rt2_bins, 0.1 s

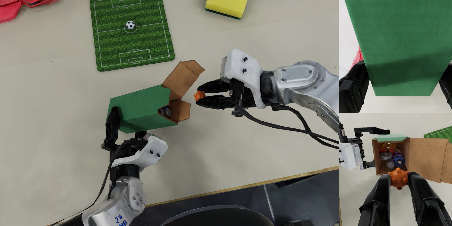R 305 -74 170, 27 82 -50, 94 -34 -6, 21. L 327 70 68, 97 -15 -17, -23 -57 -79, 64. Camera 103 28 672, 34 -7 -94, -20 -98 0

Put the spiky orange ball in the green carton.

0 127 131 129 129 128 130 255 128 128 128 128 128 128 184
